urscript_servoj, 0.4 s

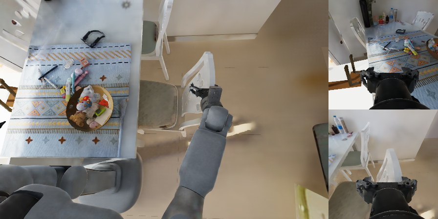R joints -128 8 72 72 76 -18 -24, 471 -718 144, 76 -2 -65, -5 -100 -3, 102. L joints 129 -70 -74 -136 -27 31 31, 300 340 133, 78 -22 -59, -28 -96 -1, 102. Camera 151 -565 860, 25 5 -97, 1 -100 -5
servoj([-2.2331, 0.1465, 1.2635, 1.2528, 1.3327, -0.3167, -0.4229]) # right
rq_move(0) # right
servoj([2.2506, -1.2296, -1.2876, -2.3734, -0.4790, 0.5361, 0.5364]) # left
rq_move(0) # left

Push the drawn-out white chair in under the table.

servoj([-2.2293, 0.1880, 1.2905, 1.3913, 1.3293, -0.3484, -0.3526]) # right
